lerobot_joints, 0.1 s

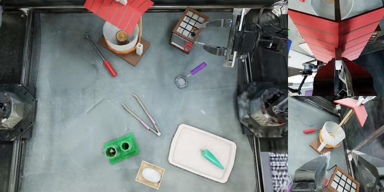R joints -53 -36 57 89 36 -136, 183 -180 250, 25 92 -32, 85 -5 53, 37. L joints 48 26 -41 -33 97 -106, 277 50 295, -30 -45 -84, 83 -56 0, 10. Camera -122 -7 845, 21 -2 -98, -1 -100 2
{"right_j1.pos": -53.4, "right_j2.pos": -35.8, "right_j3.pos": 57.4, "right_j4.pos": 88.9, "right_j5.pos": 36.4, "right_j6.pos": -135.7, "right_grip.pos": 57, "left_j1.pos": 48.4, "left_j2.pos": 25.6, "left_j3.pos": -40.6, "left_j4.pos": -32.5, "left_j5.pos": 97.3, "left_j6.pos": -105.9, "left_grip.pos": 15}

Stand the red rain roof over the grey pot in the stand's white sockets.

{"right_j1.pos": -53.4, "right_j2.pos": -35.8, "right_j3.pos": 57.4, "right_j4.pos": 88.9, "right_j5.pos": 36.4, "right_j6.pos": -135.7, "right_grip.pos": 59, "left_j1.pos": 48.4, "left_j2.pos": 24.4, "left_j3.pos": -36.9, "left_j4.pos": -32.7, "left_j5.pos": 95.6, "left_j6.pos": -104.5, "left_grip.pos": 0}
